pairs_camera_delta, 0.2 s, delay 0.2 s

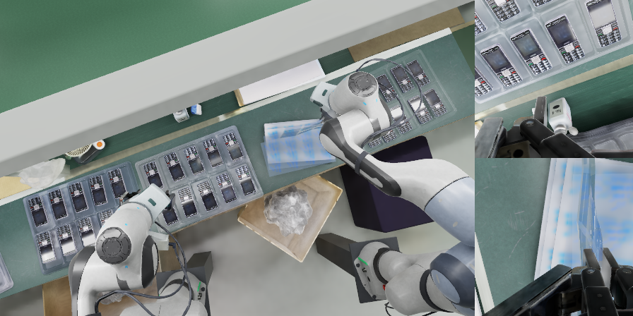R 305 -135 1085, 1 13 99, 26 96 -13, 9. L -253 106 930, -4 -19 98, -100 -4 -5, 81. Camera 1272, 0 -13 -99

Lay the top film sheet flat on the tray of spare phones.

R: position x=+61 y=-11 z=+1 rotation rx=-0.5 ry=-0.6 rz=-1.2 grip=-9 | L: position x=+52 y=-27 z=+37 rotation rx=-7.0 ry=+0.9 rz=+7.7 grip=-8
